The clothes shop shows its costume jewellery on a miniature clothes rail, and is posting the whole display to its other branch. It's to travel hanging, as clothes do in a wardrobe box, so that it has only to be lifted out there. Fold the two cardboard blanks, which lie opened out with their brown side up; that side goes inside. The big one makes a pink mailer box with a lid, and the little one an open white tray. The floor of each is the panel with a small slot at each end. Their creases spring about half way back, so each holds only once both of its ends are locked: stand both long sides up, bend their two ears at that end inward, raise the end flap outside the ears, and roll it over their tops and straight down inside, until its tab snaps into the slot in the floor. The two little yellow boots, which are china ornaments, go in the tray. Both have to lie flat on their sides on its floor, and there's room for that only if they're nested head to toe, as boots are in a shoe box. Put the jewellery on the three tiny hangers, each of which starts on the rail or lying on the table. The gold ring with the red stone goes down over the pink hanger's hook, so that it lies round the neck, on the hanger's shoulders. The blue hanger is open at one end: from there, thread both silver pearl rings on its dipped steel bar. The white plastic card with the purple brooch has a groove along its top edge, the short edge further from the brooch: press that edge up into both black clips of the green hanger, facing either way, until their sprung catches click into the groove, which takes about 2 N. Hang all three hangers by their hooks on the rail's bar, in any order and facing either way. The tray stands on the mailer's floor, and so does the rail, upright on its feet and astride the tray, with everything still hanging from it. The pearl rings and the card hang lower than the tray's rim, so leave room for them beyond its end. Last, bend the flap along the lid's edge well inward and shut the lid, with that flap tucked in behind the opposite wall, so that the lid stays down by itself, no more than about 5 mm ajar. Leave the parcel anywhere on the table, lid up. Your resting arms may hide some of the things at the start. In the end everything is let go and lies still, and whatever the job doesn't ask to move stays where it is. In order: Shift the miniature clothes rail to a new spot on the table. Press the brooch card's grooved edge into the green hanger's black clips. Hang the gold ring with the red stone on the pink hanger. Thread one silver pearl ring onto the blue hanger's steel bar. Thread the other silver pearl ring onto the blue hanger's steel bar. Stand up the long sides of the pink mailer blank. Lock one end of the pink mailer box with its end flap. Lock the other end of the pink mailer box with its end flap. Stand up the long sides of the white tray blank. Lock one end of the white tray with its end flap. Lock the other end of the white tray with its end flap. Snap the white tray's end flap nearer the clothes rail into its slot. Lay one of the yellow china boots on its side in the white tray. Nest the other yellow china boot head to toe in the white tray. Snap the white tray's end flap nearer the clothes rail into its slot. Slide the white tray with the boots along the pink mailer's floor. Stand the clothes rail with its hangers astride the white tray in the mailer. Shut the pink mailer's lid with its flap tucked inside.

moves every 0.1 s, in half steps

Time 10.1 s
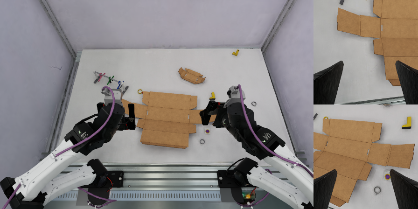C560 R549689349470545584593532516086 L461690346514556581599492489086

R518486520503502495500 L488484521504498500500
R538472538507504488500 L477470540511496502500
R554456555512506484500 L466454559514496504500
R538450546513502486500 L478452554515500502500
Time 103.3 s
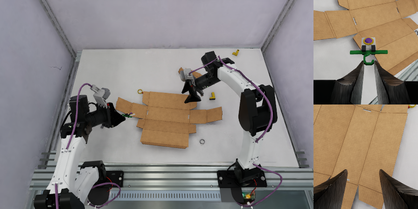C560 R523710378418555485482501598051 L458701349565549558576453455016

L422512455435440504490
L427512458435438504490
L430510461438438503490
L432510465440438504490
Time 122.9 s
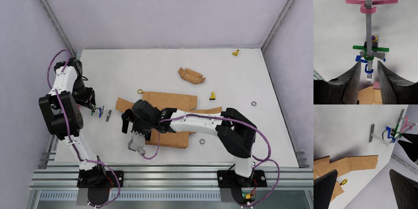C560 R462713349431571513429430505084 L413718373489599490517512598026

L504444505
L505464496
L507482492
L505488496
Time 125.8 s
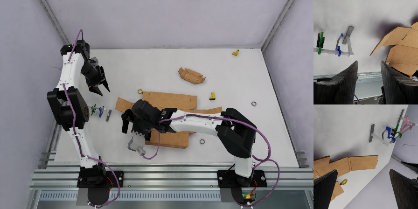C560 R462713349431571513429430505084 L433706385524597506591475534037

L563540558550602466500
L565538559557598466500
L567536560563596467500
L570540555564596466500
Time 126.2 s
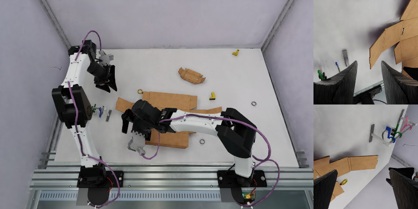C560 R462713349431571513429430505084 L441710391541591511591461487038

L569544552564596466500
L572548551564596466500
L575556551569592466500
L575564546573588466500
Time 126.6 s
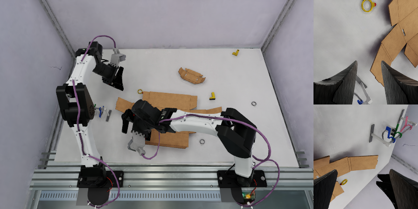C560 R462713349431571513429430505084 L450715396558580513567461437038

L578566545577584464500
L577562550581582464500
L578558553585582462500
L580562549585582462500
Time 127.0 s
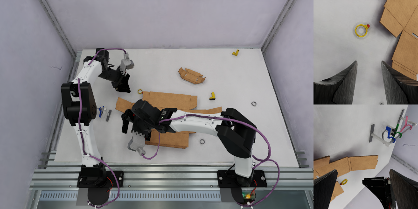C560 R462713349431571513429430505084 L459723401572568512535480408038

L562548536565562468500
L544532524545542475500
L527514513527524481500
L518506508516514484500
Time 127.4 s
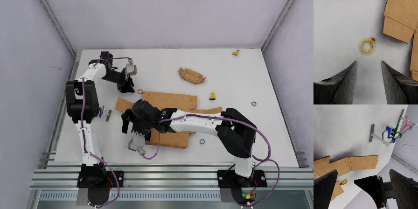C560 R462713349431571513429430505084 L463727404578561510516497401038

L517508503511510485500
L515510502506508485500
L512512500504506489500
L508512498501504491500
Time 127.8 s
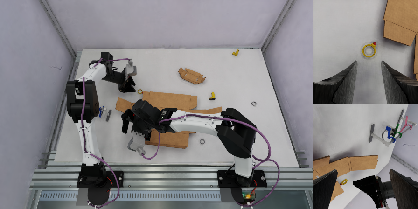C560 R462713349431571513429430505084 L465727405581557510512501401038

L504508498
hold
hold
hold
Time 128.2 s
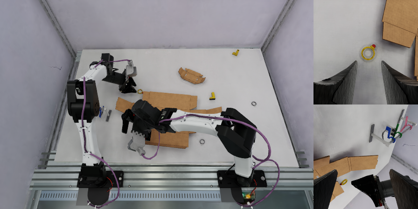C560 R462713349431571513429430505084 L466728405583555509511501401038

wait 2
L509510501
L517520503
L516520505
L520524505
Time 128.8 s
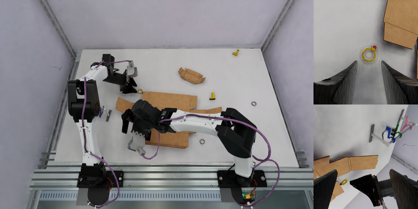C560 R462713349431571513429430505084 L467730405583555510511501401038

L520524505
L520522505496500502500
L516520505
L511520504
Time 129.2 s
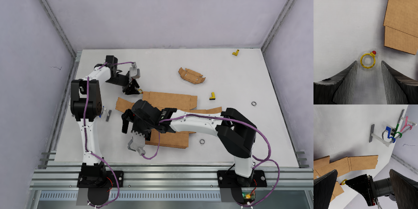C560 R462713349431571513429430505084 L470733405583555508509500400038

L509516508
L508514510
L508516507
L507514504
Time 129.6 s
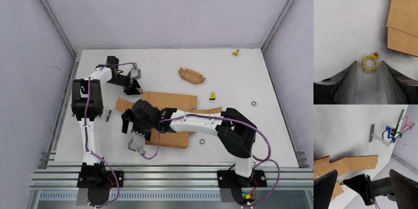C560 R462713349431571513429430505084 L471734406583555508509501400038

L503514502
L502510501
L502508501
L500508500
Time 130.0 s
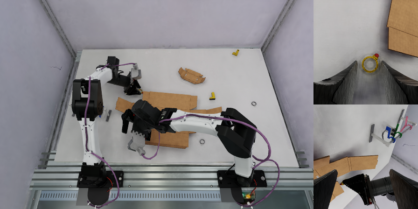C560 R462713349431571513429430505084 L471735406583555508509501400038

L500508500
L500508500
L500506500
L500504500
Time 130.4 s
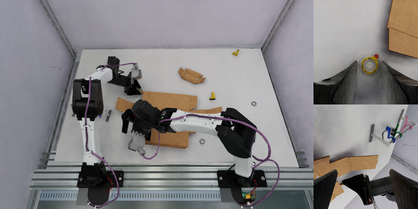C560 R462713349431571513429430505084 L471735406583555508510500401038

L497504501
L497504501
L497504501
L498504499
L498504499
L498504499
L497504501
L498504499
L498504499501500503461
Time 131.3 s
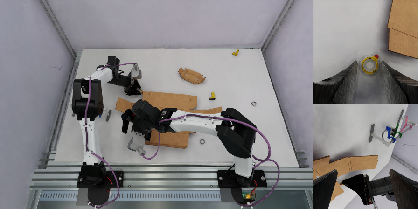C560 R462713349431571513429430505084 L471735406583555509510500401032

L498504499501500503461
L499504497499500502474
L498504496499500502474
L497504498499500502474
L498504496
L498504496
L499502497
L499502497
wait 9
R546496516488526497500 L499476497
R592494533474552497500 L499452497
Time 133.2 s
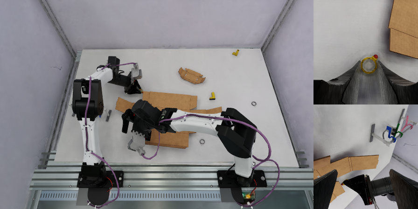C560 R464713350431572514429430509084 L471735406583555509510500401026

R636492545461576496500 L499428497
R660486552456590495500 L498404499
R664490545454594496500 L500406504
R665504534449596496500 L502408513510500492490
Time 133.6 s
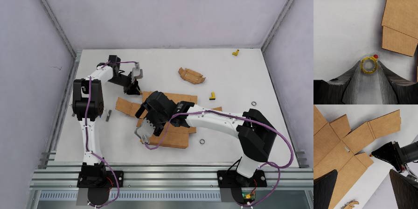C560 R485708358438574526441434547084 L470734404579560505511494401026

R668516522449598496500 L527412525507484504490
R671520517449598496500 L551416536501466519490
R670518507451600497500 L569416545497452533490
R668514501452600500500 L580416554497442537490
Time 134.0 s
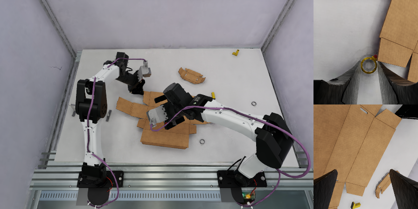C560 R505708362449579533467446578084 L475733403570571507519490402026

R666512493453600501500 L571418565499432537490
R664512485454600503500 L559424569500424535490
R662512477457600503500 L553444564504416525490
R657514469457600503500 L551470551506410517490
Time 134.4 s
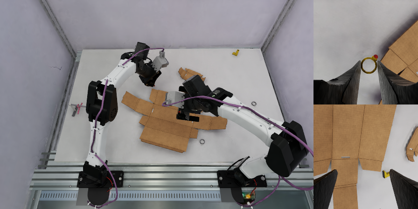C560 R529706363463584539512463592084 L488724410548584524546499411026

R654514463459600504500 L550488541512406512490
R650514458459600506500 L556482551522406506490
R646512453461600507500 L563478562533406499490
R641510448461600507500 L566474569539406493490
